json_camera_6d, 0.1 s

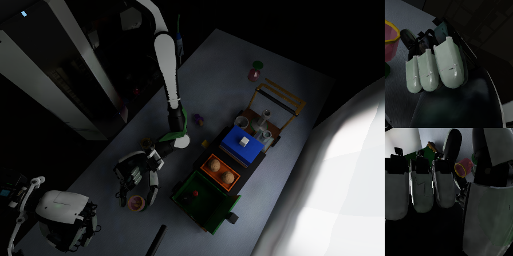R -283 280 496, 4 70 71, -100 9 -3, 25, tips 39 93 67, 40 43 72, 23 74 8, 39 72 -5, 53 72 -17. L -169 220 613, 5 100 -7, -100 5 -3, 60, tips 28 -115 74, 29 -29 78, 20 -74 9, 32 -73 -5, 47 -73 -20. Camera 717, 0 -41 -91
{"right": {"position": [-0.283, 0.280, 0.496], "rotation": [0.090, 0.707, -0.701, -0.995, 0.093, -0.034], "gripper": 0.025, "thumb": [0.039, 0.093, 0.067], "index": [0.040, 0.043, 0.072], "middle": [0.023, 0.074, 0.008], "ring": [0.039, 0.072, -0.005], "little": [0.053, 0.072, -0.017]}, "left": {"position": [-0.169, 0.220, 0.613], "rotation": [0.022, -0.068, -0.997, -0.999, 0.048, -0.025], "gripper": 0.060, "thumb": [0.028, -0.115, 0.074], "index": [0.029, -0.029, 0.078], "middle": [0.020, -0.074, 0.009], "ring": [0.032, -0.073, -0.005], "little": [0.047, -0.073, -0.020]}}

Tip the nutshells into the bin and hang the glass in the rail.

{"right": {"position": [-0.283, 0.280, 0.496], "rotation": [0.090, 0.708, -0.700, -0.995, 0.094, -0.032], "gripper": 0.029, "thumb": [0.039, 0.093, 0.067], "index": [0.040, 0.043, 0.072], "middle": [0.023, 0.074, 0.008], "ring": [0.039, 0.072, -0.005], "little": [0.053, 0.072, -0.017]}, "left": {"position": [-0.169, 0.223, 0.608], "rotation": [0.015, -0.077, -0.997, -0.999, 0.051, -0.019], "gripper": 0.021, "thumb": [0.029, -0.107, 0.073], "index": [0.030, -0.038, 0.076], "middle": [0.019, -0.074, 0.009], "ring": [0.032, -0.073, -0.005], "little": [0.047, -0.073, -0.020]}}
